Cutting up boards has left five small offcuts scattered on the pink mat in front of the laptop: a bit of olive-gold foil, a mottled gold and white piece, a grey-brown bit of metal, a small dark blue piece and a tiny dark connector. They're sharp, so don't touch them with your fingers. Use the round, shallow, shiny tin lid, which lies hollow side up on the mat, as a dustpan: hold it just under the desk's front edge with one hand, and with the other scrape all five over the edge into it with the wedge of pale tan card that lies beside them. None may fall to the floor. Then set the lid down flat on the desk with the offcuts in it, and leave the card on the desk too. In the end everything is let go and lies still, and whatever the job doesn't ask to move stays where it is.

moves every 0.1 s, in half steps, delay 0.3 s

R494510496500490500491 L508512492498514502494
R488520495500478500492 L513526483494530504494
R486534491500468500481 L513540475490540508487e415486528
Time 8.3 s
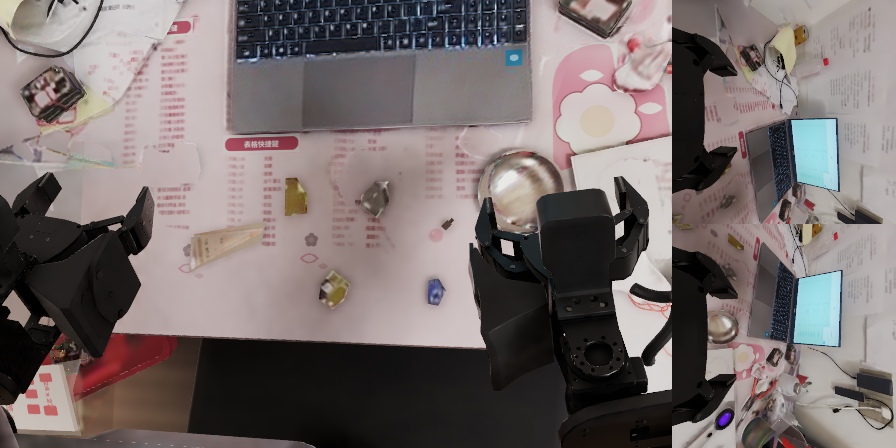C575 R506678275490560579599501512105e528612153 L393678282514558581598502481105e372616158

R484538491502464498486 L513542473490544508490e412486537
R483542489502464498479 L517544473490546506485
R479542489500462500486 L517544475492546508490
R482542491500462498479 L519542475492546508486
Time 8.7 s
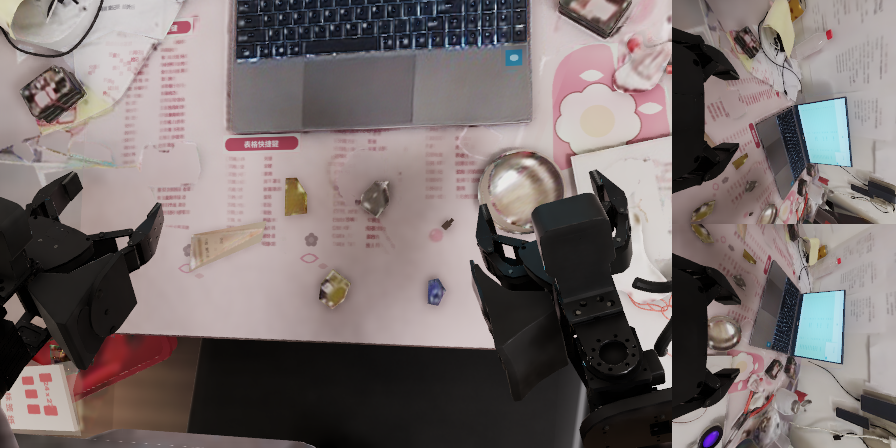C575 R502684273473559576594501533086e535612156 L397685277533563571589504455092e360614163

R482540493502462498485 L519542473490546506490
R480540491502462500479 L519542473490546506486
R482542491500462500485 L517544473492546508490
R482542491500462498479 L519544473492546508486
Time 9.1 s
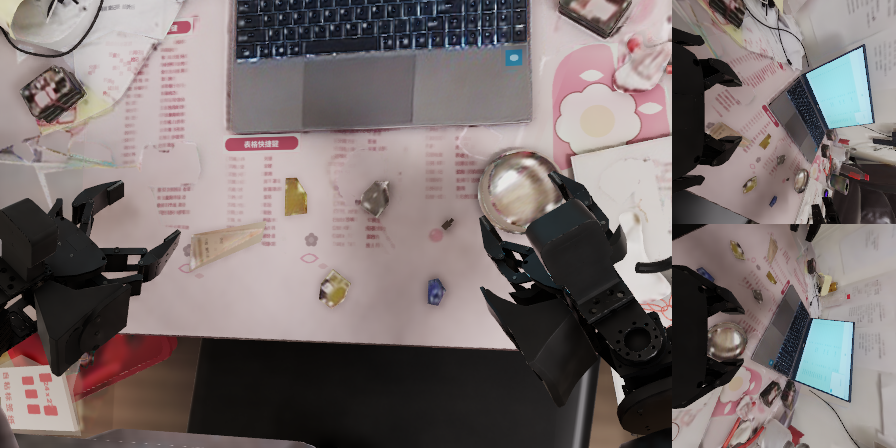C575 R498690271455559567584501555066e543613163 L400692272549568555571504430078e348612171

R482540493502462498485 L519544473490546508490
R484534495502468500483 L517538477492540506488
R488530497502474500490 L515534481494536504492
R492516498500486500494 L507520490496520502500
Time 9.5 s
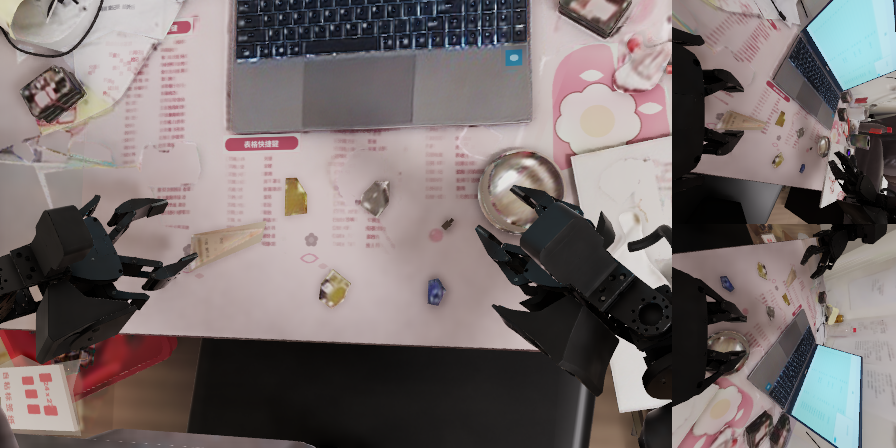C575 R493699268436558550562501579038e549617173 L405702265561575528539502408059e338613184

R498506502 L500506500
hold
hold
hold
